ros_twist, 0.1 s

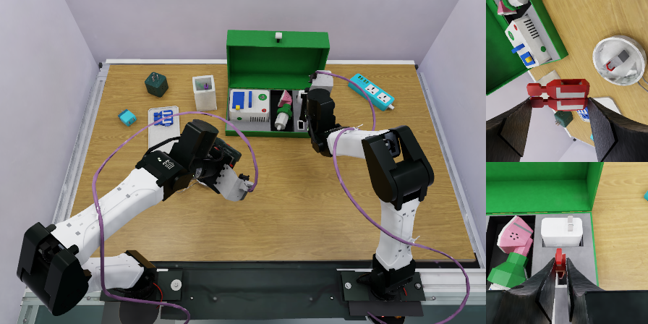R 532 -156 81, 95 -3 -31, -3 -100 -1, 11. L 292 114 176, 51 -47 -72, -57 45 -69, 61. Camera -172 50 947, 49 0 -87, 0 -100 0

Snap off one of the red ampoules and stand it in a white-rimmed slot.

right_twist: {linear: {x: 0.000, y: 0.000, z: 0.000}, angular: {x: 0.00, y: 0.00, z: 0.00}}
right_gripper: {position: 0.000}
left_twist: {linear: {x: 0.000, y: 0.000, z: 0.000}, angular: {x: -0.01, y: -0.01, z: -0.02}}
left_gripper: {position: 0.020}
